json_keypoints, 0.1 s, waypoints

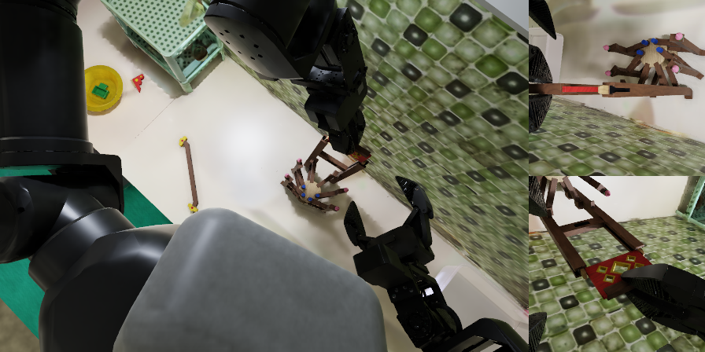R 350 -79 304, 58 58 -57, 79 -21 58, 92. L 373 7 341, 7 -51 -86, 99 15 0, 10. Camera 160 37 851, 11 10 -99, 67 -74 0
{"right": {"points": [280.9, -149.2, 372.0, 306.3, -67.3, 271.0, 394.4, -90.9, 336.3]}, "left": {"points": [364.3, 67.6, 443.9, 387.9, 8.8, 341.0, 358.6, 4.4, 341.0]}}

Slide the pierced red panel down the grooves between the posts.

{"right": {"points": [280.9, -149.2, 371.8, 306.1, -67.7, 270.4, 394.4, -90.8, 336.0]}, "left": {"points": [364.8, 66.3, 440.0, 383.1, 8.1, 336.1, 363.3, 5.1, 336.3]}}
